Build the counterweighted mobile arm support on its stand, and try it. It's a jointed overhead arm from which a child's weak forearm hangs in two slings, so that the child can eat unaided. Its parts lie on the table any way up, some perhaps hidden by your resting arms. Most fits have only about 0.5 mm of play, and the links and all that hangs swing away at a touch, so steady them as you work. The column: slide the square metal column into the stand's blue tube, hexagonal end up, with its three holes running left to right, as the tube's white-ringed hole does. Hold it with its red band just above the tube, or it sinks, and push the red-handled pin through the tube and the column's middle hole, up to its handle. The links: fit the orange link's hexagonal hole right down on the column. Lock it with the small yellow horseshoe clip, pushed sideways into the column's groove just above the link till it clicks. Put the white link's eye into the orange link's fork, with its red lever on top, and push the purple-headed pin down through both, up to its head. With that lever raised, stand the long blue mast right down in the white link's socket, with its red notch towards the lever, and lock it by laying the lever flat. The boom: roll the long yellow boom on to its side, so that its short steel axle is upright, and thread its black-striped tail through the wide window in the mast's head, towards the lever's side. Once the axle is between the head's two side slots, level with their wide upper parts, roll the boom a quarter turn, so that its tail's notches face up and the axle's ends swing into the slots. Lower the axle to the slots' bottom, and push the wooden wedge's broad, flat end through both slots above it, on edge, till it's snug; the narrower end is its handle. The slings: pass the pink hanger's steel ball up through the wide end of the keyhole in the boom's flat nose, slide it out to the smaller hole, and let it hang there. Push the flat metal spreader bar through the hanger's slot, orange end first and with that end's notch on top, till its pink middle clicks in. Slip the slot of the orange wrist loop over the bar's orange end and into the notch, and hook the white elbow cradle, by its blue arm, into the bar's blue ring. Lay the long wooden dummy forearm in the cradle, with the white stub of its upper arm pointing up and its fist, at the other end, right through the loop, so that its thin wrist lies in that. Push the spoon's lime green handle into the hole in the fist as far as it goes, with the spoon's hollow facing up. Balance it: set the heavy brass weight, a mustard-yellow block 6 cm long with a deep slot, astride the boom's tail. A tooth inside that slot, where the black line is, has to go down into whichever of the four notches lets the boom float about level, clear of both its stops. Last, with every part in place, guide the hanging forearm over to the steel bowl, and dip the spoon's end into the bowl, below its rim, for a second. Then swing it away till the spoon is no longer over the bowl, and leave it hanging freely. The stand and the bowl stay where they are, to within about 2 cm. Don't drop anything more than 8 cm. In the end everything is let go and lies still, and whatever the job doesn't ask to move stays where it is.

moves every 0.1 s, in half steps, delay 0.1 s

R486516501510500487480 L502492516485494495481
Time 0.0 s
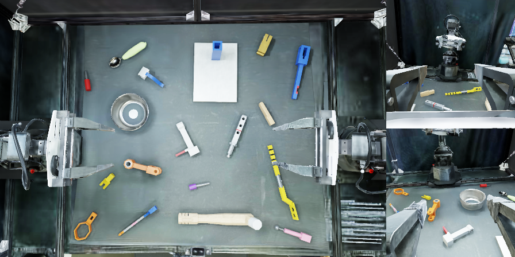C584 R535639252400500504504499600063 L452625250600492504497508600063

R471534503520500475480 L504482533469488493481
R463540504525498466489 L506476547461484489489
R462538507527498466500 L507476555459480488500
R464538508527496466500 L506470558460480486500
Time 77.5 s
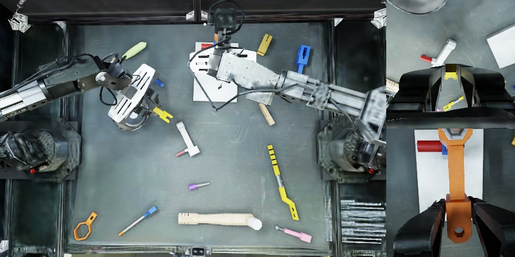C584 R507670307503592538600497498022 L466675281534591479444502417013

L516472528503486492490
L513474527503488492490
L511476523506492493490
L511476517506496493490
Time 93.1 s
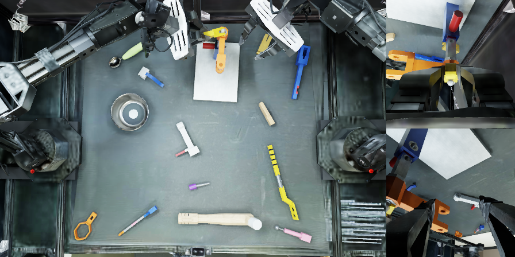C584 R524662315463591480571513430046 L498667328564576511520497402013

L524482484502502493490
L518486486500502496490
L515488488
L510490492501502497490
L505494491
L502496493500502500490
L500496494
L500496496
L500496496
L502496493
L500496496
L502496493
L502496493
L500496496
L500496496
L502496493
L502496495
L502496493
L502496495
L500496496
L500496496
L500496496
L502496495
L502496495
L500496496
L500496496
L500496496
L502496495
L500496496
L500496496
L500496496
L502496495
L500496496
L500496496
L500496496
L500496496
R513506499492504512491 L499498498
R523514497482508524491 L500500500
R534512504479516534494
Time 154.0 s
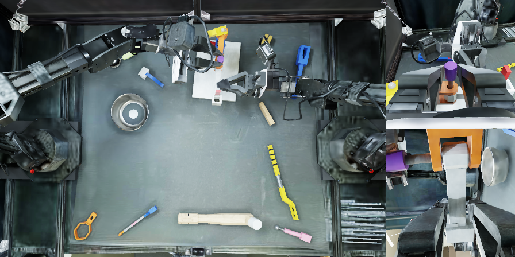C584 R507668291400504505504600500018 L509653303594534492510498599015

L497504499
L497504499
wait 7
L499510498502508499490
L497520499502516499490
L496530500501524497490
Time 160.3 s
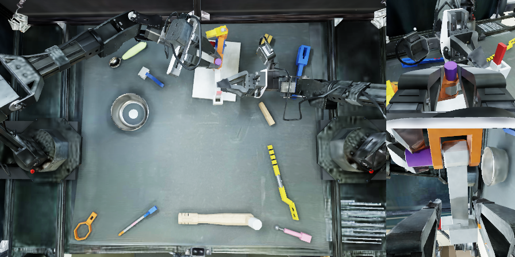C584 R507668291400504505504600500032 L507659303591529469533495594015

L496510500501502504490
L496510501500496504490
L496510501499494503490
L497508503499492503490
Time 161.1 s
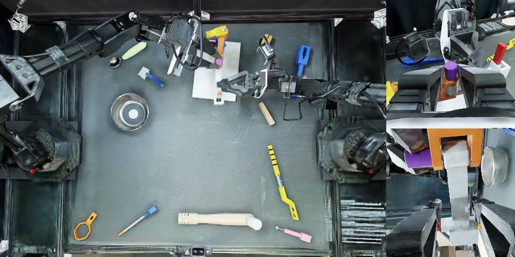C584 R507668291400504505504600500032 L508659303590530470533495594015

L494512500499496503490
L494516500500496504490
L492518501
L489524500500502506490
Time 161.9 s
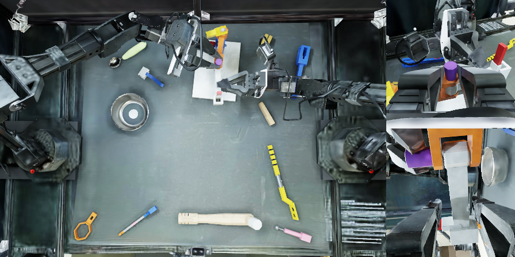C584 R507668291400504505504600500032 L508659303591530470533495594015

L492520501
L492514501500500504490
L494512500
L494508500499500503490
L496504501498500501490
L496498501
L496500501
L496500501500500500490
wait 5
R526500500500500500509 L498500501498500501526
R552500501500500500509 L498500501498500501526
R563500514503504497505 L496496501499498498521
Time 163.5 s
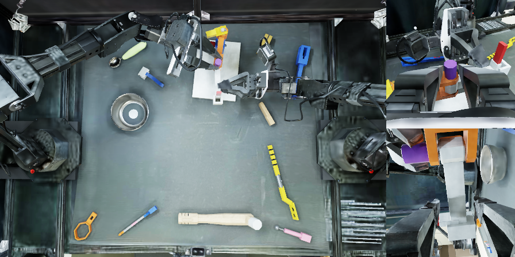C584 R509668290400505504505600500037 L507660303590531469534495594028

R560504526508510493500 L495490504
R543514543513518484500 L484476508
R528524555516524476500 L471464514
R525530568517528472500 L457448506498498494500
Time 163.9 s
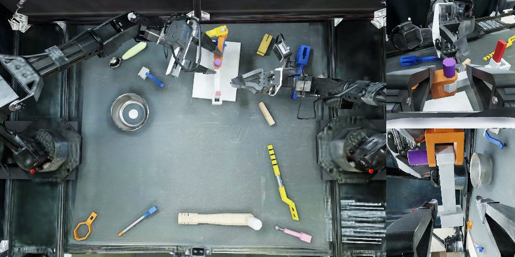C584 R517670295401511511511599505040 L506660303590531469534495594040

R525532574516530470500 L451436496497496488500
R531530578516532470500 L456428466494492474494
R534526579516530470500 L463428444493488466494
R523510558512520480500 L478446455494490474500
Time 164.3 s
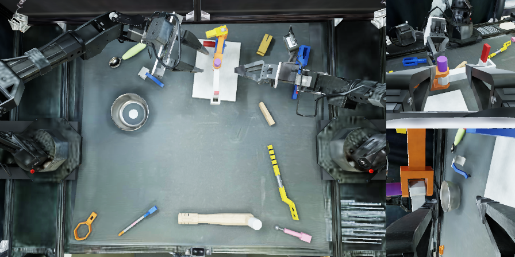C584 R521677305408528528532594512040 L497655302593524472530496595036

R527508556511520478500 L473454455494486474500
R535514561511524474500 L465460445495480470500
R547518570511528468500 L448468445495472470500
R554518571508530467500 L439478449493466472500
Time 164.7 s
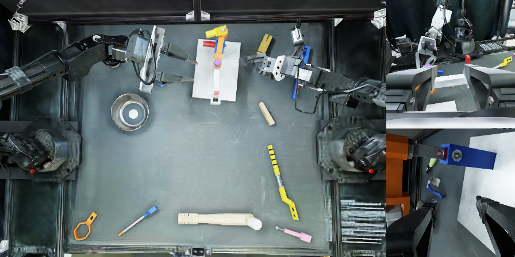C584 R526682313418540541549586513040 L491650294598510481520494598035

R560518564505528464500 L438490464494466481500
R564516559502528462500 L444496477497470486500
R571516549498526462500 L463498487497480493500
R573516544496524463500 L481498490498490494500
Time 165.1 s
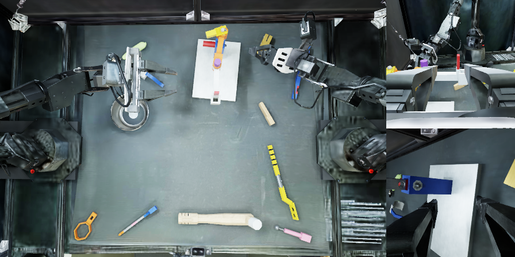C584 R536688322437557553570571507040 L481650289600500499501494600035

R578514534493524462500 L495494493499496496500
R578514523490522463500 L500492494
R577510510484522465500 L502492493
R578510501482520464500 L502490493
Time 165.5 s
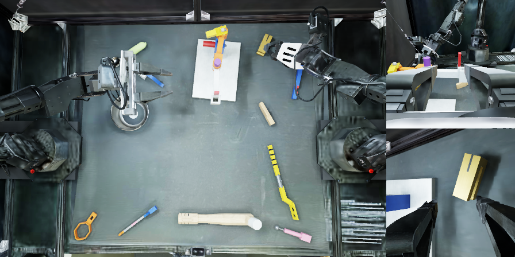C584 R549692325460573555586551495040 L479651289600500503497494600035

R578504491480516465500 L503492492
R577502482478512466500 L504490494
R567498473474510472500 L503492492
R555496472474510478500 L503492492
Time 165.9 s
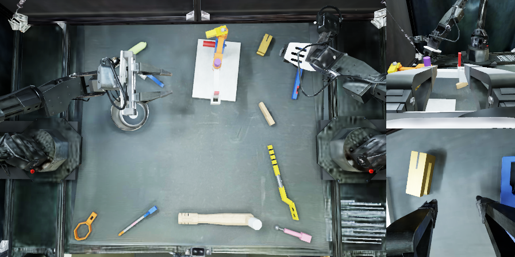C584 R562695321482587546594529483040 L479651289600500503497494600035

R542494475478508483500 L503492492
R532492479481506486500 L503492492
R526490483483504490500 L503492492
R522490489486504491500 L502492495
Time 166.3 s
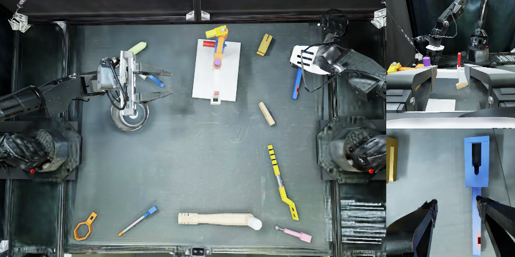C584 R569695315494594533597514478040 L479650288600499503497495600035

R517490493489504494500 L501496497
R514490497490504496500 L502498499
R511492500492504497500
R509494501485502495500
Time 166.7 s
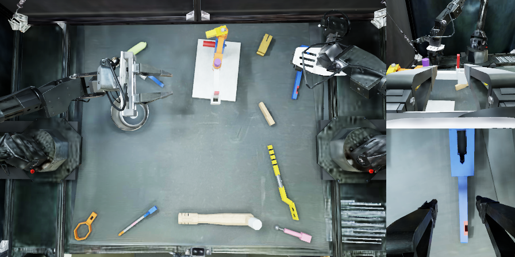C584 R572694312498597525597507478040 L479650288600499503497495600035

R510498498474500493500
R509500501478502494500
R506500509483504496500
R500502511484502498500
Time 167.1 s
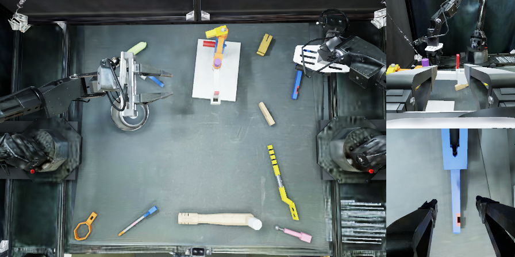C584 R573694310502599512598501479040 L479650288600499503497495600035

R502502510488504498500
R502498510496506500500
R500496511
R502498510
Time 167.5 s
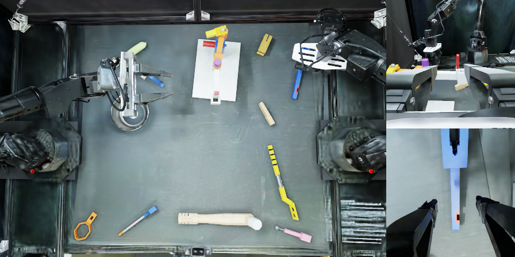C584 R573694310503600506598499479040 L479650288600499503497495600035

R503498512
R503498512
R503498512
R500496511
R500496511
R501498508
R503498507
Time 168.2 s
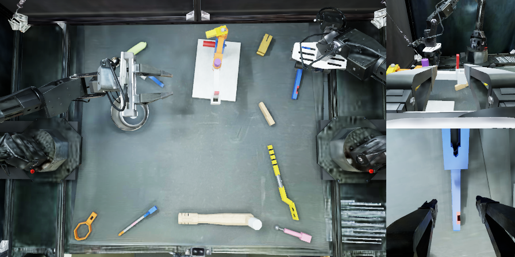C584 R573694311502600506598499479040 L479650288600498503497495600035

R503498507
R503498507
R502498506
R501498508
R501498508
R502498506
R502498506
R502498506
R503518507
R501532508503502501500
R502538506
R504536500
R507534497
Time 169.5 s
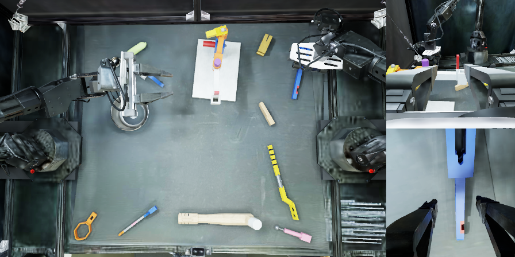C584 R572698312501600508598500479040 L479650288600498503497495600035

R507530497
R508526499
R508520499
R507520497
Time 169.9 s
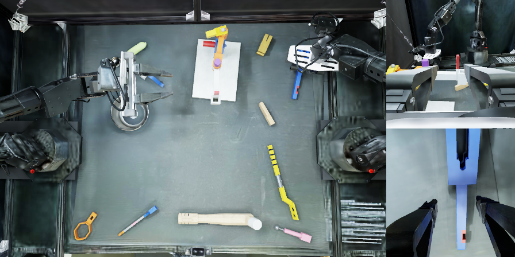C584 R572702313501600508598501479040 L479650288600498503497495600035

R507520497
R508520499
R507516497
R507512497
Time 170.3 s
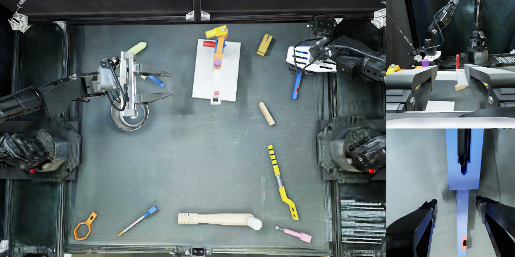C584 R572705313501600508598501479040 L479650288600498503497495600035

R507508497
R507506497
R507506497
R509506496
R509506496
R507504497
R507504497
R507504497
R507504497
R507504497
R507504495
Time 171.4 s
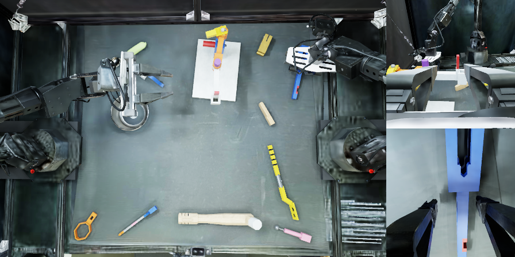C584 R572706313501600508598500479040 L479650288600498503497495600035

R506504498
R504502499
hold
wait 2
R502502499500500500460
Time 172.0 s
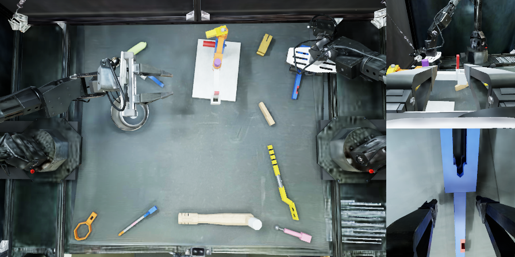C584 R573706312502600508598500478040 L479650288600498503497495600035

R502502499500500500460
R500500500501500502474
R500500500501498502489
R500500500500500500489
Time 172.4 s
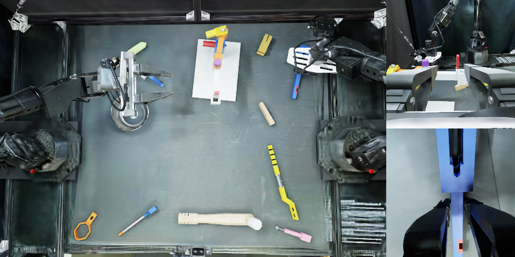C584 R573706312502600507598500478012 L479650288600498503497495600035

R500500500500500500489
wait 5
R500482500
R498464501
R496450501503498501490
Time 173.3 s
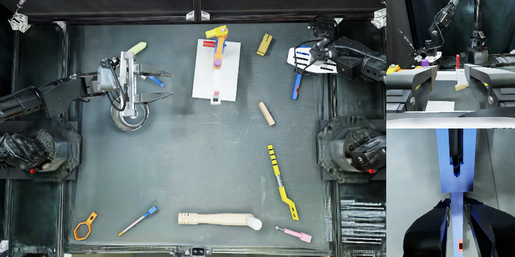C584 R573705311502600506598499478012 L479650288600498503497495600035

R491440510508496503490
R482442516517490504490
R474446521524486506490
R460450529532478509490
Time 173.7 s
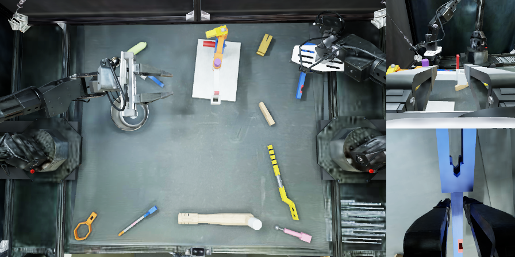C584 R574698312502600510598500480012 L479650288600498503497495600035

R451454534539474511490
R445456535539470511490
R442454532539470511490
R440452528539470512490
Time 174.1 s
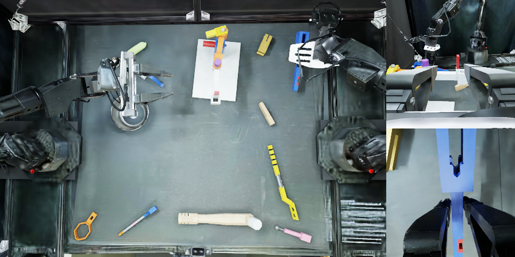C584 R567692317494595529600507496012 L479650288600498503497495600035

R436448523540468514490
R434444518538468515490
R432442512536468516490
R429438505534468516490
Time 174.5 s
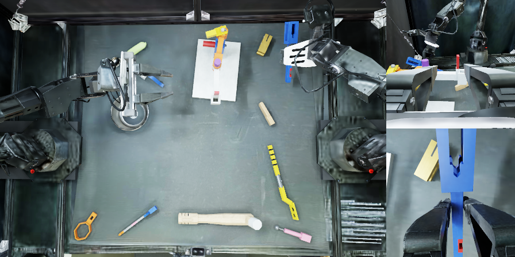C584 R558685320481586547598513516012 L479650288600498503497495600035

R426436499534468516490
R425434491534466516490
R426432486534464516490
R427432477533464517490
